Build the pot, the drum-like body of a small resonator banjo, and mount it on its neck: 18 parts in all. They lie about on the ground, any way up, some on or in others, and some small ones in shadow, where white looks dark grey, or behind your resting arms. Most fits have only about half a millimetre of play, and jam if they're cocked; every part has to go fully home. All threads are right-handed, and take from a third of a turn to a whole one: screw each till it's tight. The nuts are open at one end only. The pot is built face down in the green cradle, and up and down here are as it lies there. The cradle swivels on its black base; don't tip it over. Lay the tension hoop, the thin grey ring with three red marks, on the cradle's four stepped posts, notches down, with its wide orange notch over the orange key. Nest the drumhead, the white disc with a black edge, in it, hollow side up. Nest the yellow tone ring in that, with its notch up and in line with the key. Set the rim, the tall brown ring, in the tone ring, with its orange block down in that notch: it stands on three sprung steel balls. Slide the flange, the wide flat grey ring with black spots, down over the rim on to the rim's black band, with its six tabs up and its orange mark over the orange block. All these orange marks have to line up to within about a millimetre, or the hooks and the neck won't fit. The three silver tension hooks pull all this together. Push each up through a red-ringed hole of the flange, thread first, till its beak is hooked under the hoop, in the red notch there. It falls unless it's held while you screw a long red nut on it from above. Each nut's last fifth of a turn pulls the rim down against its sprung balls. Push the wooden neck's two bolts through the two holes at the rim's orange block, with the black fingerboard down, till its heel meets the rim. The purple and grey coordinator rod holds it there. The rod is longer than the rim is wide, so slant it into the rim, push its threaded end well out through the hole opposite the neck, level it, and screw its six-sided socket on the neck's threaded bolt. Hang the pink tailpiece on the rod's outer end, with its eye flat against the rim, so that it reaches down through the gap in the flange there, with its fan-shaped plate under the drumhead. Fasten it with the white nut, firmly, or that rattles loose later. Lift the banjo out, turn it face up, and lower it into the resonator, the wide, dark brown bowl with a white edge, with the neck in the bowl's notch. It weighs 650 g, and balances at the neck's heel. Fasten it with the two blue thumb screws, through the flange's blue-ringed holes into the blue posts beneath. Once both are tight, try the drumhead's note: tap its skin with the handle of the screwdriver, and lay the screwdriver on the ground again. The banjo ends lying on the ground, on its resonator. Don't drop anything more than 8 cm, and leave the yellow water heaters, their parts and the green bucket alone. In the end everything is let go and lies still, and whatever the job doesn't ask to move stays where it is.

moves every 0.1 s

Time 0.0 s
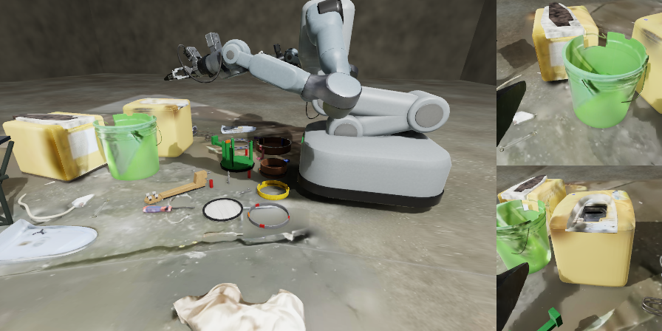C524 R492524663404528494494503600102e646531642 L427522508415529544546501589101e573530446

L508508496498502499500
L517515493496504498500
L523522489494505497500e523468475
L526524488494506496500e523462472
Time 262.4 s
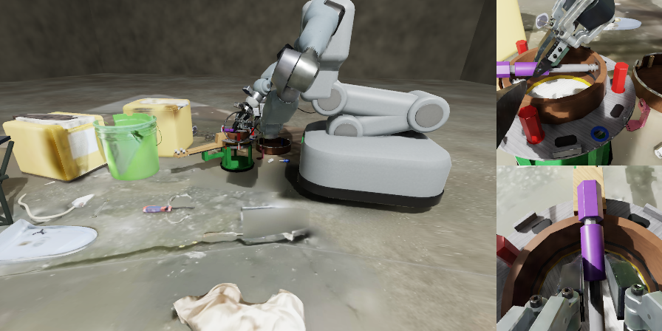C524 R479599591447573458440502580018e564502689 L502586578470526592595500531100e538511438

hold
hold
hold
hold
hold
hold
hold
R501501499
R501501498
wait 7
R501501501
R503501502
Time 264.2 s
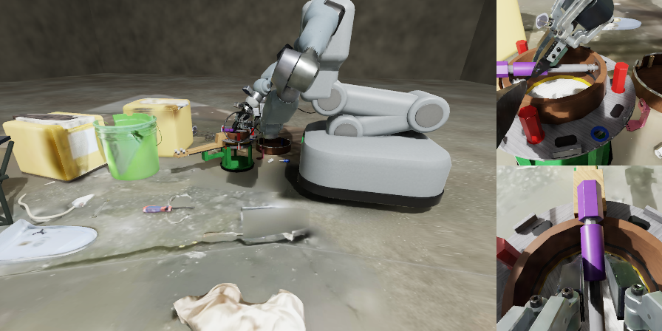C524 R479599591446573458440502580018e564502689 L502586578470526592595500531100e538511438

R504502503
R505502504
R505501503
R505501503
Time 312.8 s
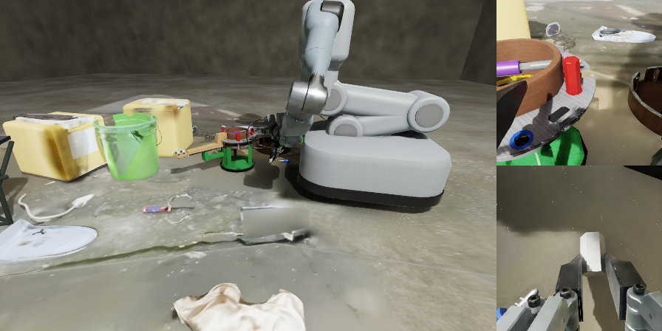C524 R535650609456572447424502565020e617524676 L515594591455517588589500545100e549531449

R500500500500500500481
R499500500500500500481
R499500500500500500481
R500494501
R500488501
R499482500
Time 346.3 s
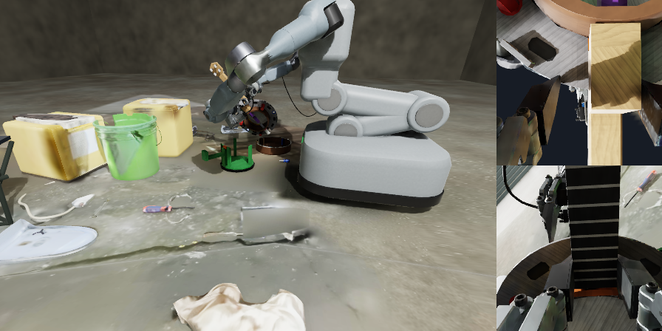C524 R498563607484531406427560532031e592506692 L498562601543503590427560533053e502508467

R500496498 L493507487
R500496498 L488507477
R499497499 L484508472
L484509476
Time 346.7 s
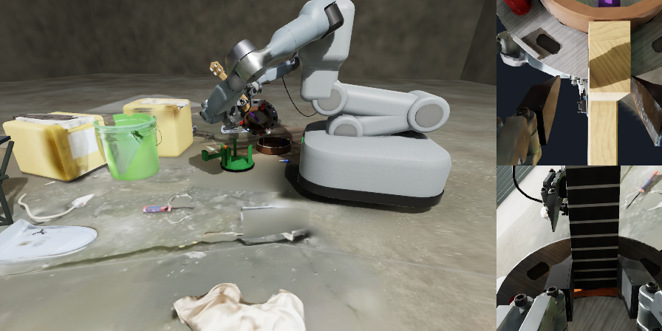C524 R498562606484530406426560532031e592506692 L496561595543503590427559534053e503507465

L487508480
L490509486
L491509488
L492509489
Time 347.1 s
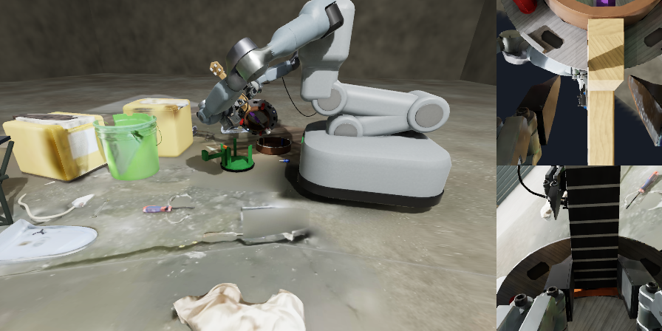C524 R498562606484530406426560532031e592506692 L493561591543503590427559534053e504506463

L492509488
L492509489
L492508489
L492509489
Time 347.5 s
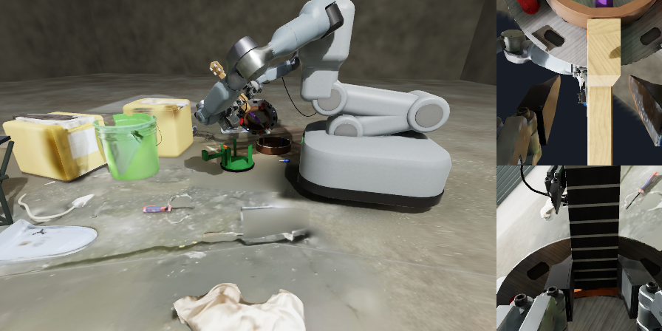C524 R498562606484530406426560532031e592506692 L492561587543503590427559534053e504505462

L493509489
L494509492
L495509494
L496509496
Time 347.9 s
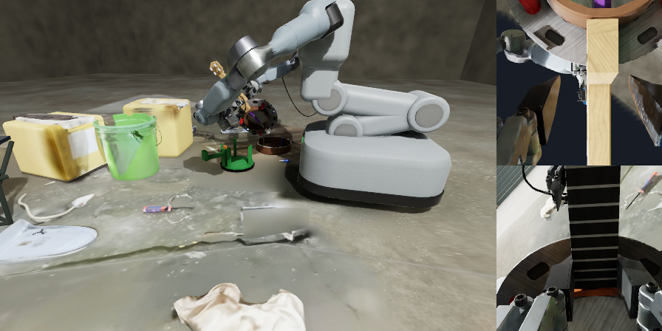C524 R498562606484530406426560532031e592506692 L491561586543503590427559533053e504505461

L496509496
L496509496
L496508496
L496508496
L498507497
L498507497
L498507497
L498507497
L499507497
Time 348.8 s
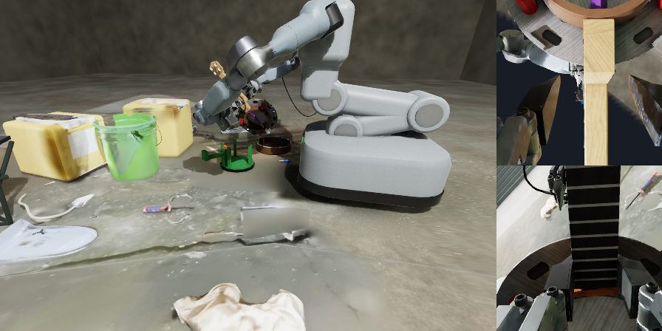C524 R498562606484530406426560532031e592506692 L490562586543503590426559533053e504505461

L499506497
L499504498
L499504498
L499504498
L499504499
L499503499
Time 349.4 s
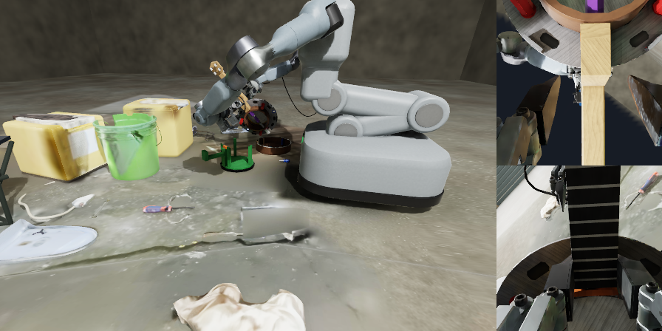C524 R498562606484530406426560532031e593505692 L490563585542504590426560532053e505505461

L500502499
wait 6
R504508510504504496490 L505503505497498492500
R507516521508509492490 L510507509494496485500
R511522528511512489490 L517510513491494478507
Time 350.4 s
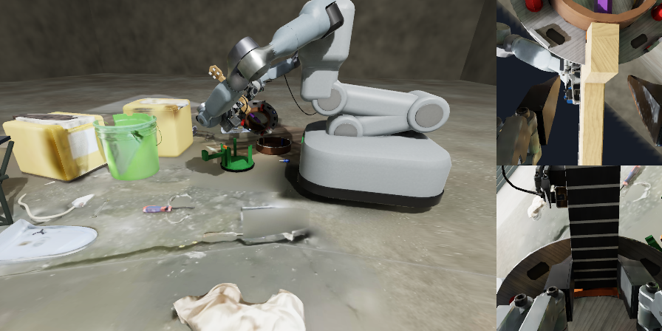C524 R499566612478538410434562543031e596501694 L491565587538505592434572524054e505506461

R513522528511512488490 L520511515489493474507
R514522527510512489490 L523511516489493472509
R513523528511512489490 L523510517489492472506
R514523528511512488490 L523511517489492472508
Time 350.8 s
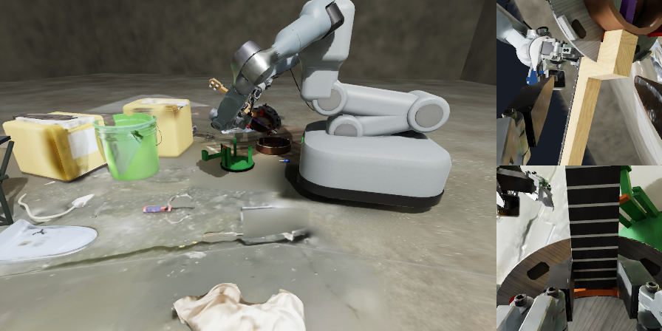C524 R503574624470556422454563563031e603490696 L498570594528507596467594503064e508508459

R513522528511512489490 L523510517490493472506
R513522529511511489490 L523510517490493473508
R514523529511511488490 L523510517489492473505e510511497
R512523529511512488490 L523509518489492472508e509511498
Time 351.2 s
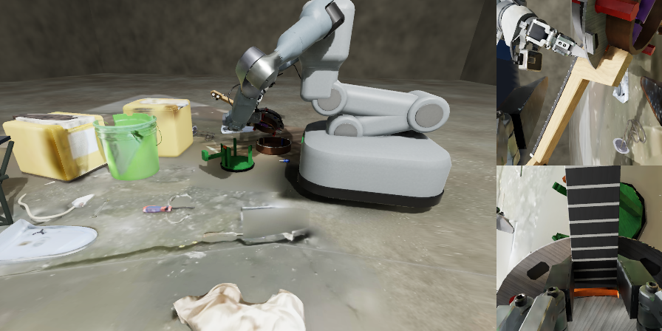C524 R507583636468572438477558578031e606482697 L506576601520513597508599485072e511512458

R513522529511512489490 L522508518490492472505
R513522530511512489490 L522508518490493473508
R514523530511512488490 L523508519490493473505
R513523530511512488490 L522509518489493473508
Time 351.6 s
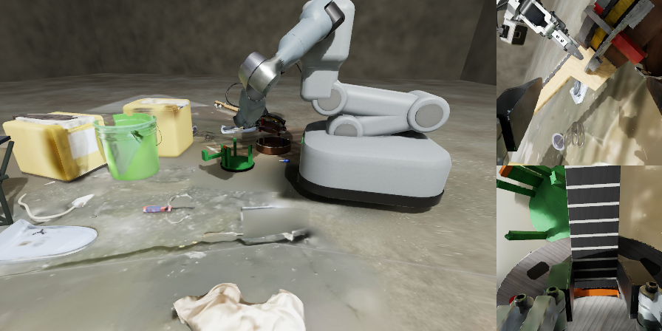C524 R510590647470583453498548587031e607479697 L512580607515520597543587476080e513515459

R513523530512512489490 L523510518489492473506
R512523531512511489490 L522510518489492473508e505514508
R512522529511511489490 L524510518489493472505
R512522531511512489490 L520508519490492472508
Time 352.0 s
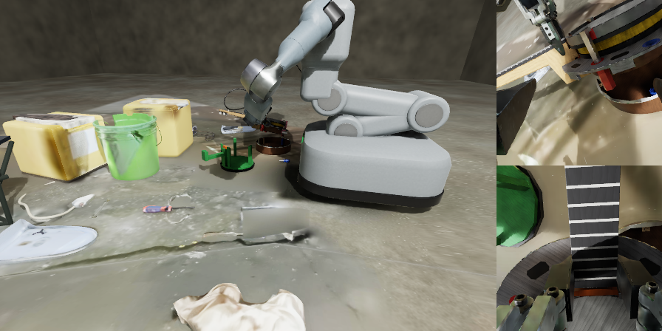C524 R515600660479594474523531592031e606482697 L521587614514532594580552471089e514520463

R512522533512512489490 L519508519490492473506
R512523533512512488490 L520509518489492474508
R511523533511512488490 L520509518489492474505
R510526532511512489490 L517507516491493477506e509518513
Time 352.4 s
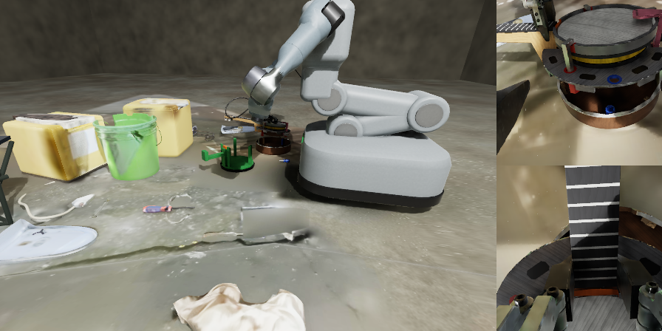C524 R519609672492599491543511590031e602489697 L528591621517540590596514476097e515525469

R510530532511511490490 L514506514493494481500e510517512
R506530519507506494490e484517497 L505504508496496489500
R503528510503502497490e487511498 L501501504499499497500
R502516507 L498500501
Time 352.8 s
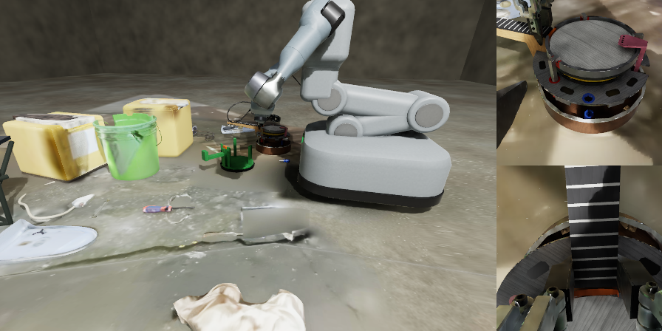C524 R520619676498600498550503586031e597496695 L531592623519542589598500480100e517529471

R503507507
R502501507
R502501506
R502501506
R503502506
R503502506
R503502506
R503502506
R503502506
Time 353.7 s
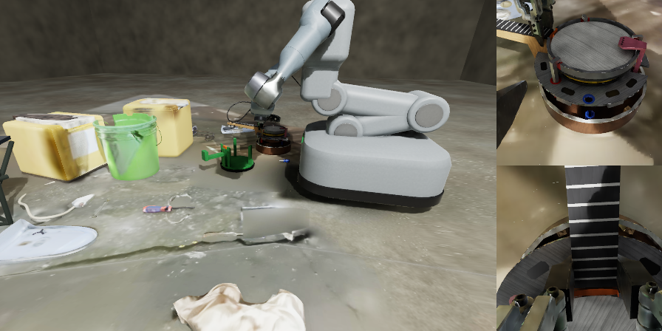C524 R520620677498600499550502586031e597497695 L531592623518542589598500480100e517529471

R502501504
R502501502
hold
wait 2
R502503501
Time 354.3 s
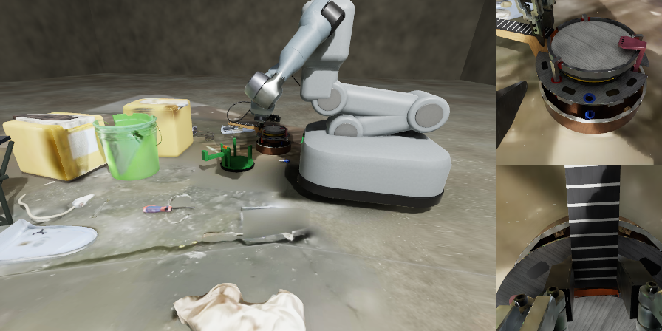C524 R521620678499600499550501586031e597497695 L531592623518542589598500480100e517529471

R502505501
R502507501
R501507500500500499490
R501505500e493499501
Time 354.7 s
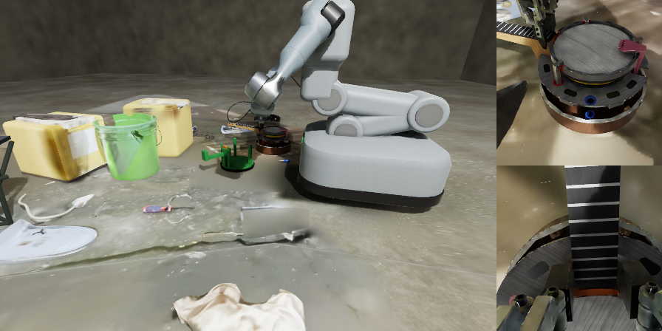C524 R522622678500600500550500587031e596498695 L531592623518542589598500480100e517529471

Re495497502
R499499502
R499498503
R499499502
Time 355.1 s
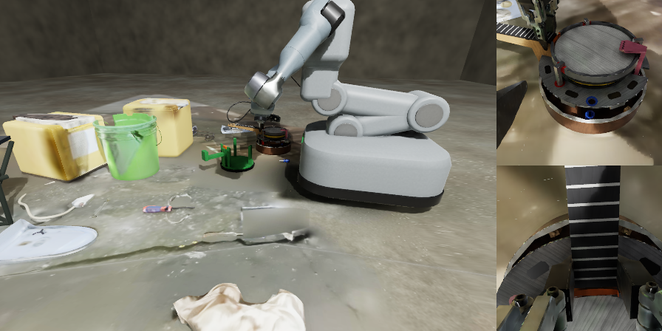C524 R522623678500600500550500587031e595497695 L531592623518542589598500480100e517529471

hold
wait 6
R501502500
R501505500
R501507500
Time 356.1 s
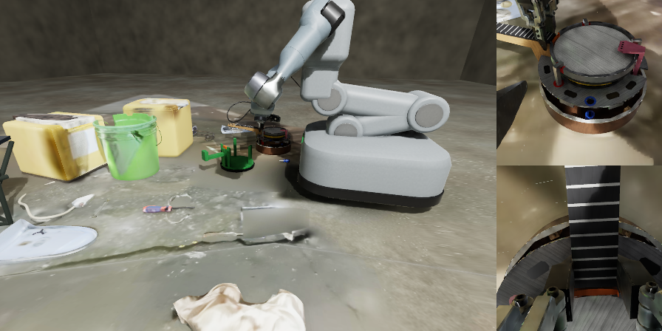C524 R521623678500600500550501586031e595497695 L531592623518542589598500480100e517529471

R501507499
R501505499e495498501
R501503500e495497501
hold
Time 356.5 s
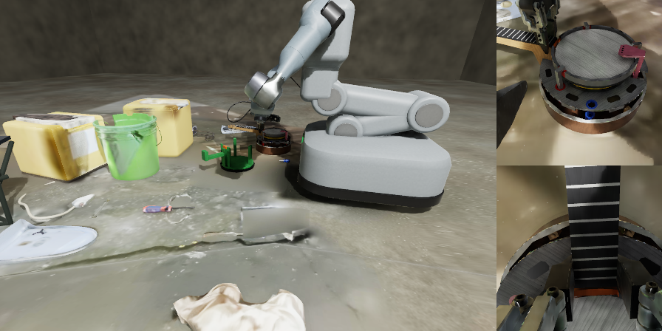C524 R522625678500600499550500587031e594497695 L531592623518542589598500480100e517529471

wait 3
R500502500
R500504500
R500506500
R500507498
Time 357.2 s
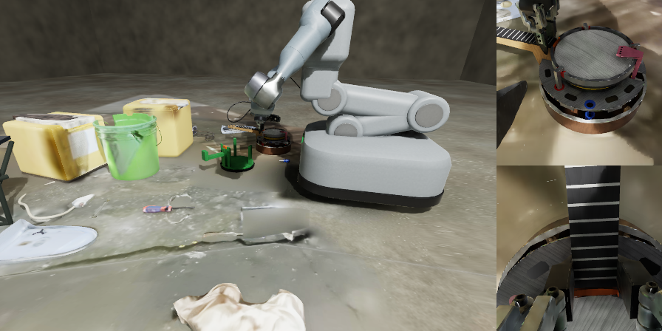C524 R521626678500600500550500586031e593497695 L531592623518542589598500480100e517529471

R500507498
R501507499e492498501
R501504499e493496502
hold
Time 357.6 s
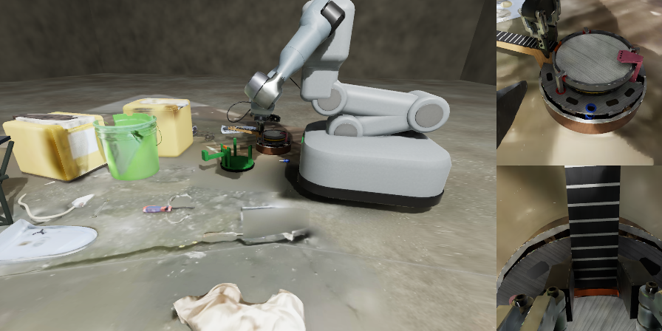C524 R522628678500600500550500587031e591497695 L531592623518542589598500480100e517529471

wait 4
R500501499
R499502499
hold
hold
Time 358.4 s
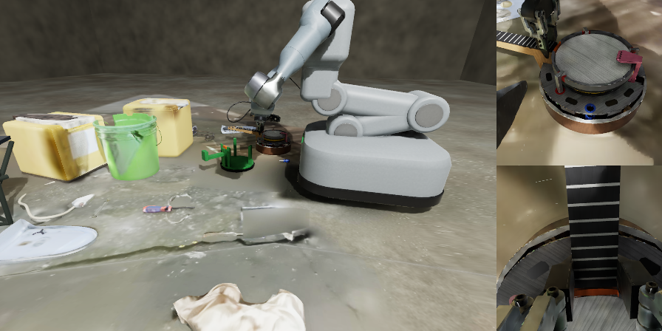C524 R521629678500600500550500586031e591497695 L531592623518542589598500480100e517529471

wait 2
R500502499
R500504499
R501505499
R501506499
R501504499
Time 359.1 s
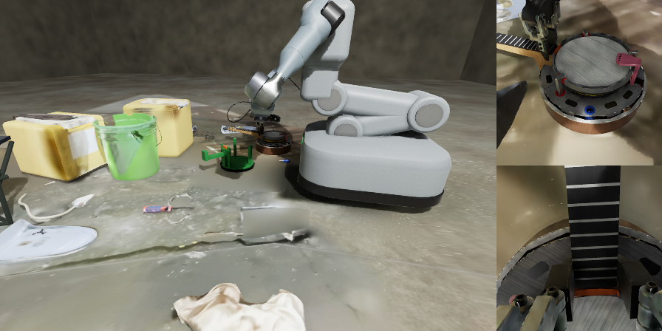C524 R521630678500600500550500587031e591498695 L531592623518542589598500480100e517529471

R501502499e496497501
Re496496501
hold
hold
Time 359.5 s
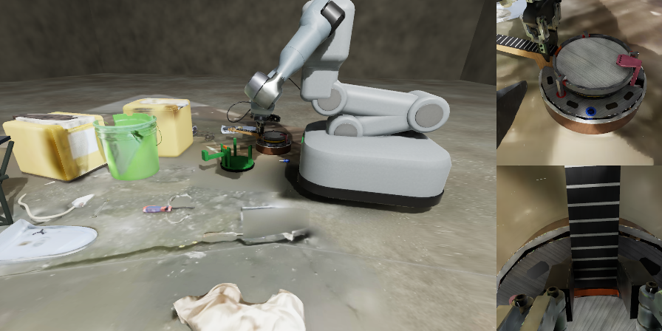C524 R522631678500600500550500587031e590498695 L531592623518542589598500480100e517529471

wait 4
R500502500
R500504500
R500506500
R501507500
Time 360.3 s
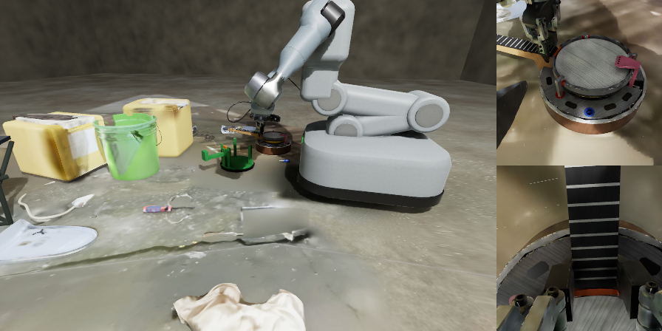C524 R521632678500600500550501586031e589498695 L531592623518542589598500480100e517529471

R501505499
R501503500e495498501
R502502499e496498501
R502502499
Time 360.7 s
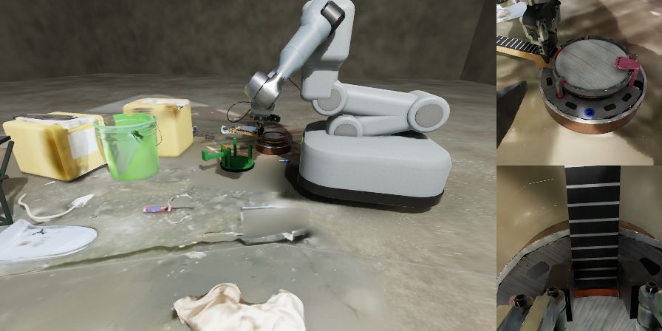C524 R521632678500600500550501586031e588497695 L531592623518542589598500480100e517529471

R501502499
R501502500
R502502500
R502502499
R501502499
R501502499
R502502499
R502502499
R502502500
R502501499
R502500499
R502500499
R502501499
R502502499
R502502499
R502503499
R501503499e494497501
R501502499e494496501
R500501500
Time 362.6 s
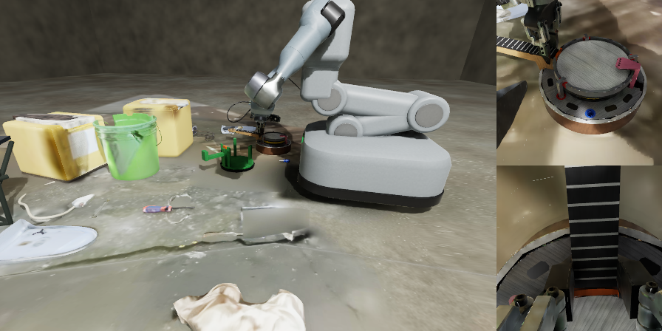C524 R522633678500600500550500586031e587497695 L531592623518542589598500480100e517529471

hold
hold
hold
R500500500500501500516
R501500500500501500516
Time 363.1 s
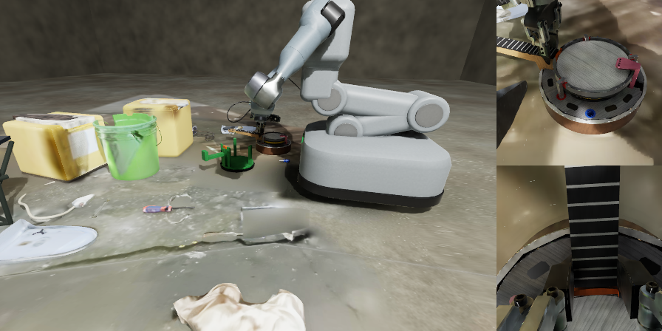C524 R521633678499600499551501586036e587496695 L531592623518542589598500480100e517529471

R501500500500500500514
R502501500500500499505
R502501500
R502501500
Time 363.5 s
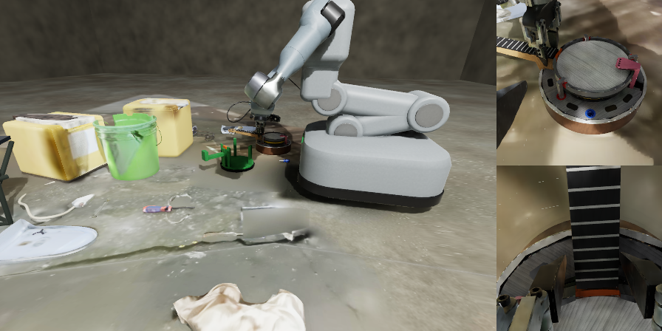C524 R521632678499600499551501586045e587496695 L531592623518542589598500480100e517529471

R503502500
R503502500
R502501500
R502501500
R502501500
R502501500
R502501499
R502501499
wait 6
R500487500 L496500488501502500500
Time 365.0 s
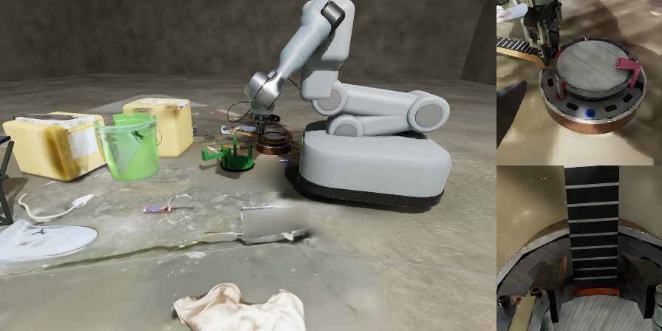C524 R522632677500600499551500586045e587496696 L531592623519542589598500479100e517528470

R500474500 L491499476502504500500
R500465499501496502500 L484502466501504500500
R502464495500492504500 L484502463502504500500
R512476485500481508500 L484501462502504499500
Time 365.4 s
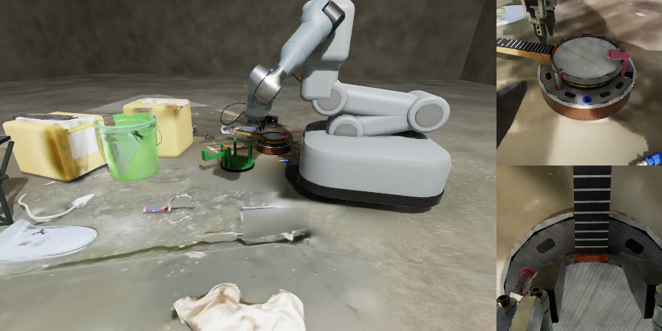C524 R523620677496600500543501590045e593488697 L527591610526538589596500472100e517523463

R517487479501473511500 L484503462501505499500
R528498471500470510505 L483501463502505500500
R529502471499470510505 L482501463502504500500e508490482
R529503474499470509500 L483502465501503500500e509492484
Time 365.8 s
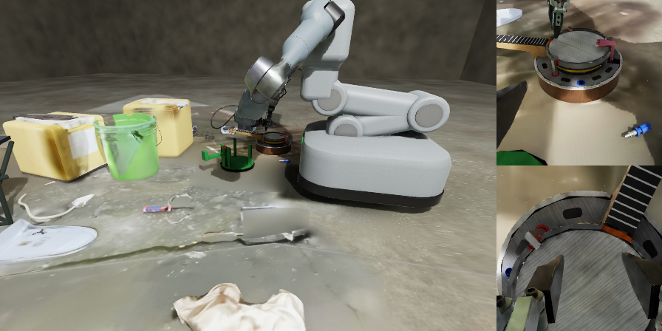C524 R530618668480598496500504600050e602480698 L523591596533535588594500465100e519517456

R529503475499470509500 L484502468501503500500
R527502476498469508505 L490502481
R528503477497469507500 L493503493
R525503480497470507505
